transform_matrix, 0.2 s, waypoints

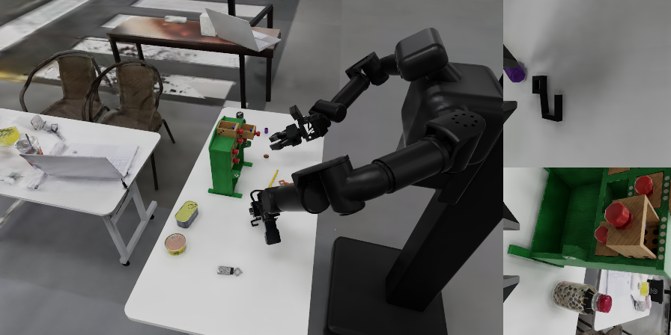R 509 -152 133, 86 22 -46, 26 -96 4, 43. L 498 157 45, 28 -50 -82, 88 48 0, 32. Camera 330 950 1042, 17 -70 -69, -97 -24 0
right matrix: 0.434 0.261 0.862 0.509 0.152 -0.965 0.216 -0.152 0.888 0.037 -0.458 0.133; gripper: 0.043
left matrix: -0.395 0.877 0.275 0.498 0.720 0.481 -0.499 0.157 -0.570 0.001 -0.821 0.045; gripper: 0.032

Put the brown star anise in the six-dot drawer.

right matrix: 0.495 0.322 0.807 0.506 0.196 -0.946 0.257 -0.183 0.846 0.031 -0.532 0.093; gripper: 0.042
left matrix: -0.405 0.871 0.277 0.498 0.713 0.490 -0.501 0.158 -0.573 -0.005 -0.820 0.045
